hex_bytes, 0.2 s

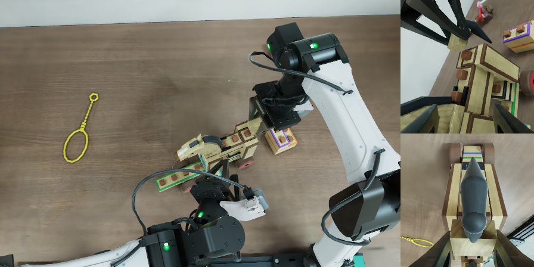R 129 690 281, -32 94 -14, 40 0 -92, 30. L 60 684 170, 36 35 87, 45 74 -49, 43. Camera 896, 0 94 35, 100 0 0

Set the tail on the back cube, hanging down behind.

7CA8088237F07FB812FFF8008008008008008008B9
